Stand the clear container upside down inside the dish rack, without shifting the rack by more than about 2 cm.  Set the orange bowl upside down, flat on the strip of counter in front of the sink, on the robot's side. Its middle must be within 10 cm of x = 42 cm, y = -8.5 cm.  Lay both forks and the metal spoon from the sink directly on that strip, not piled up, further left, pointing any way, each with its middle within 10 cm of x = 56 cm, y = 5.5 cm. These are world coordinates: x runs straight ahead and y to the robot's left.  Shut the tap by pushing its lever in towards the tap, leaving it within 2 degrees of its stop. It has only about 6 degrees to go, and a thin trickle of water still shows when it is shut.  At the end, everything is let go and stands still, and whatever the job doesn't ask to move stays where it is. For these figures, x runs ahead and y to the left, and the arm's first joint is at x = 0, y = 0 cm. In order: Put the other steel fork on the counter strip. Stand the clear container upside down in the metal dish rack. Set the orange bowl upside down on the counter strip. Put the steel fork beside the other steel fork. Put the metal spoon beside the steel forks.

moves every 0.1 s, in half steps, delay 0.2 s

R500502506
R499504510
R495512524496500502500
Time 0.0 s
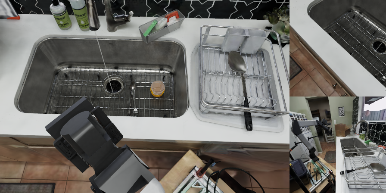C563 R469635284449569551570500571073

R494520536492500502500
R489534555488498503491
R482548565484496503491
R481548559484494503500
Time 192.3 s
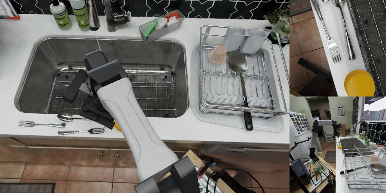C563 R477653307467595502531509595052

R514460507512502503500
R512462507512502503500
R510464505512502503500
R506474504508502502500
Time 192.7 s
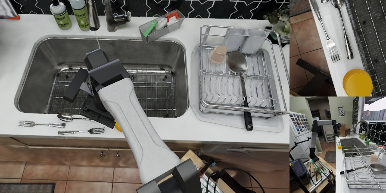C563 R478651307467594504531507595052

R502488504
R500500504
R500502504
R498502504
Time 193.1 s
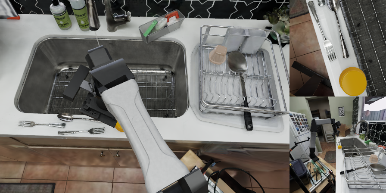C563 R480647307466594509532503595052

R498502502
R498506502
R500508500
R500508500
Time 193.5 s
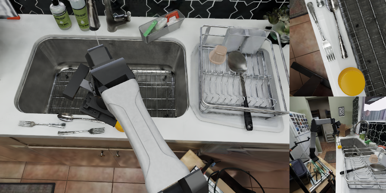C563 R480646308466593510532502595052

R500508500
R500508500
R500508500
R500506500
R500508500
R498506500
R498506500
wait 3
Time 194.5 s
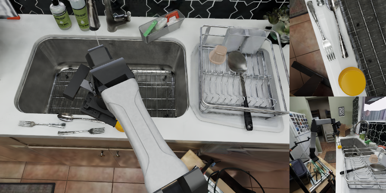C563 R480647308466594509532503595052

hold
hold
hold
hold
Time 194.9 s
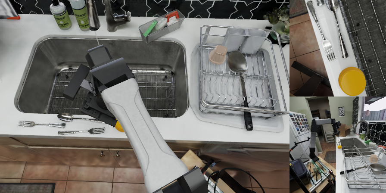C563 R480647308466594509532503595052

hold
hold
hold
hold
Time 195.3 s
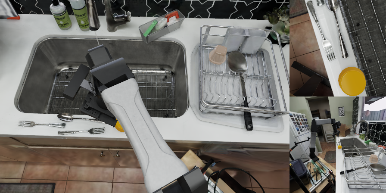C563 R480647308466594509532503595052

hold
hold
hold
hold
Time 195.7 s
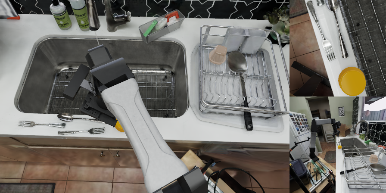C563 R480647308466594509532503595052

done
